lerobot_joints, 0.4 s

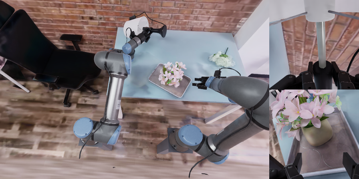R joints -119 -108 -126 -55 153 -90, 417 -417 110, 31 85 -43, 82 -46 -33, 70. L joints -97 -154 -68 40 58 -103, 862 -77 187, 78 -63 -2, 16 17 97, 33. Camera -172 11 1047, 46 2 -89, 6 -100 1
{"right_j1.pos": -119.1, "right_j2.pos": -107.7, "right_j3.pos": -126.0, "right_j4.pos": -54.6, "right_j5.pos": 153.0, "right_j6.pos": -89.8, "right_grip.pos": 79, "left_j1.pos": -97.2, "left_j2.pos": -154.3, "left_j3.pos": -67.7, "left_j4.pos": 40.2, "left_j5.pos": 58.0, "left_j6.pos": -103.4, "left_grip.pos": 37}

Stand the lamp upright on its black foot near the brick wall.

{"right_j1.pos": -119.1, "right_j2.pos": -107.7, "right_j3.pos": -126.0, "right_j4.pos": -54.6, "right_j5.pos": 153.0, "right_j6.pos": -89.8, "right_grip.pos": 80, "left_j1.pos": -97.5, "left_j2.pos": -152.9, "left_j3.pos": -65.7, "left_j4.pos": 39.2, "left_j5.pos": 59.1, "left_j6.pos": -90.5, "left_grip.pos": 0}
